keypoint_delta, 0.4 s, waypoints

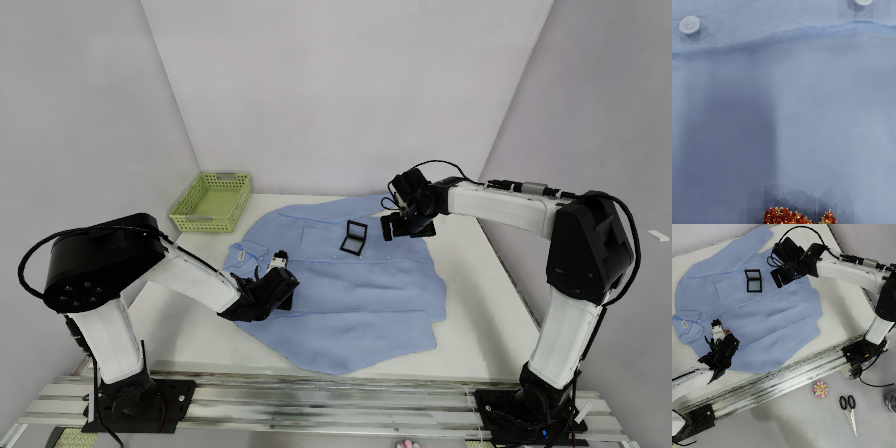R 197 526 566, -7 88 48, -99 1 -15, 93. L -144 646 462, 8 65 75, 99 4 -14, 43. Camera 652, 1 66 75, 100 -2 0

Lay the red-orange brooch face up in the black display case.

R500500500504500501495500500 L523489498453506509469477507
